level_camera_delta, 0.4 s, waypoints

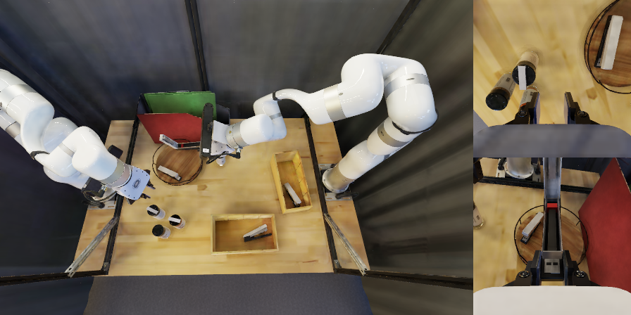R -129 722 386, -70 70 15, 3 -18 98, 23. L -332 787 233, 16 99 -1, 35 -5 93, 29. Camera 1002, 0 90 43, 100 0 0

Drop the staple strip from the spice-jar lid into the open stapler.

R500500500500500500477 L489548489501505519498
